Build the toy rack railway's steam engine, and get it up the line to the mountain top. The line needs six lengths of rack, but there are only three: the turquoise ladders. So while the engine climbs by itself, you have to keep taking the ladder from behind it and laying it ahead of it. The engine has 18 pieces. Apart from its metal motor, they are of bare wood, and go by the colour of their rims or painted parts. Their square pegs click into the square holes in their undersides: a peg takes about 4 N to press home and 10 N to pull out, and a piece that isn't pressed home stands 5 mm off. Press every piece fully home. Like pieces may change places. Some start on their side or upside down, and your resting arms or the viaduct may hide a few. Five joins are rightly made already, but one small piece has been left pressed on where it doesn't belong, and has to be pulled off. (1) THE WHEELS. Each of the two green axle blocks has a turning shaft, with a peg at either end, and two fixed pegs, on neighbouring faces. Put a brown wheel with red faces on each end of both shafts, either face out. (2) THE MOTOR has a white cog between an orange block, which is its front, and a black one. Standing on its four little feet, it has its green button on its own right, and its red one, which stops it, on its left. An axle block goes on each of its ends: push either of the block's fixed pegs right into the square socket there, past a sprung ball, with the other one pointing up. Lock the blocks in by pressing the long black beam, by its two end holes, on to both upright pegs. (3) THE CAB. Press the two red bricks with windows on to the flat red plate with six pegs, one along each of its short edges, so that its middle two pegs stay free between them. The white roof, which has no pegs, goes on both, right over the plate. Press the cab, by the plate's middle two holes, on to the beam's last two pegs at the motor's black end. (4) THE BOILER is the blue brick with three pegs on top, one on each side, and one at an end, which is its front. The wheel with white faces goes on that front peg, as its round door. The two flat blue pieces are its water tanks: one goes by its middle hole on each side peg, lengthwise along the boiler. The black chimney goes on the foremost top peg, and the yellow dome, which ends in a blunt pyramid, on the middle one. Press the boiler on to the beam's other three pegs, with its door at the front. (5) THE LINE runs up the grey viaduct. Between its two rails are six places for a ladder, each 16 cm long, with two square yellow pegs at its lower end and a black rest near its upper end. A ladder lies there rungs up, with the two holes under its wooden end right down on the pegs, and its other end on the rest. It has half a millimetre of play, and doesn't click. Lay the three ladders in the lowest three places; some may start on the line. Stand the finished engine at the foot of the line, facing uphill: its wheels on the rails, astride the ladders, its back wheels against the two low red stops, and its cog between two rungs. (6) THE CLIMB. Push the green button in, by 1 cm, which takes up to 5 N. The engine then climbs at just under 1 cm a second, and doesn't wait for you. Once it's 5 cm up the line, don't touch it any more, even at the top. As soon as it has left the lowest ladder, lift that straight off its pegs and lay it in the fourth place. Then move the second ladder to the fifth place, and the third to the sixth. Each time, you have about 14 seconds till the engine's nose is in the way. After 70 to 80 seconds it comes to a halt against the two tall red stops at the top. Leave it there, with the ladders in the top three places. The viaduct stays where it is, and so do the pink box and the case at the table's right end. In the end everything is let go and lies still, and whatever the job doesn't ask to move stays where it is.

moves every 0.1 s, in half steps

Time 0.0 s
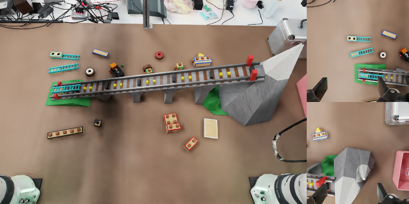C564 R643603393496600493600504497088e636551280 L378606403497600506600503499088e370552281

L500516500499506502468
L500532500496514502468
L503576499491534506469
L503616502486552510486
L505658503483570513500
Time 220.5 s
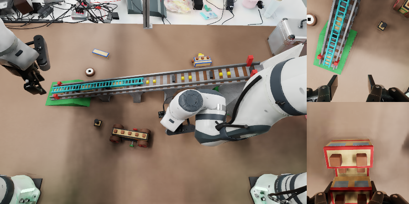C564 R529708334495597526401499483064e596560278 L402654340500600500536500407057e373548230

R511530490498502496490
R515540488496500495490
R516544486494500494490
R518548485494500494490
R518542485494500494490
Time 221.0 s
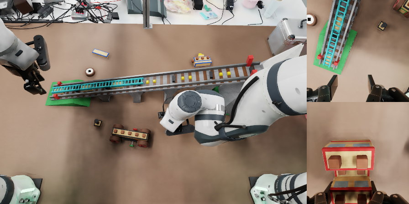C564 R529709334496597526401500483064e596561278 L402654340500600500536500407057e373548230

R500500500500500500490
hold
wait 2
R500500500500500500524
R500500500500500500524
R500500500500500500524
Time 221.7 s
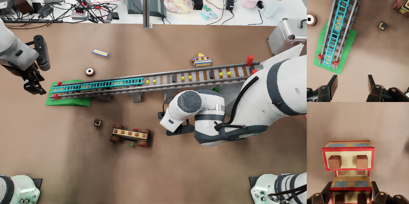C564 R529709334496597526401500483070e596561278 L402654340500600500536500407057e373548230

R500500500500500500518
R500500500500500500506
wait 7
R502486497
R501474494
R504450486
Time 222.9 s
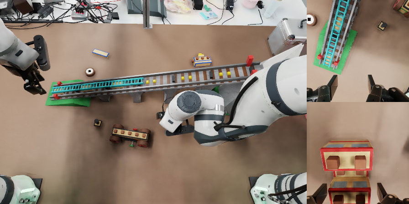C564 R529709334495597526401500483088e596560278 L402654340500600500536500407057e373548230

R509428482
R521404478498504499485
R538390472496506500485
R585400461487510499486
R627414454481514500500
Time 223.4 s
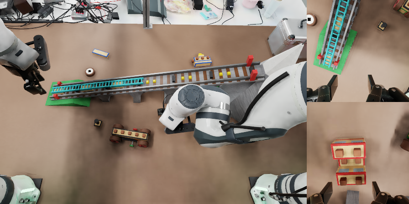C564 R530695332497597525401500487073e606554271 L402654340500600500536500407057e373548230

R675440446474522500500
R701460441471526501500
R706480437468528502500
R701492436470528503500
R668506441475524503500
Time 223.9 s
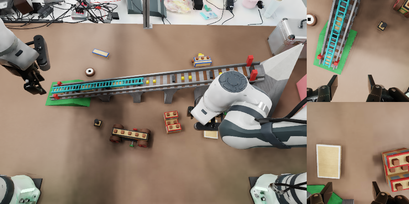C564 R563691324502600508400502505073e624547261 L402654340500600500536500407057e373548230

R637516449478518505500
R589520459484512507500
R554522470489506507500
R524512480493502507500
R510504487498500508500
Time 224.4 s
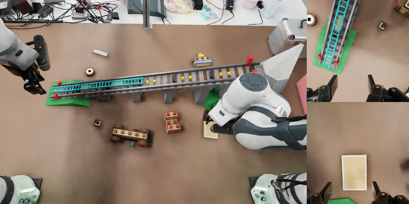C564 R577695319503600501401503512073e631546258 L402654340500600500536500407057e373548230

R505500491498500508500
R504500493498500508500
R504500493498500508500
R504500493498500508500
R504498493499500506500
R505496496
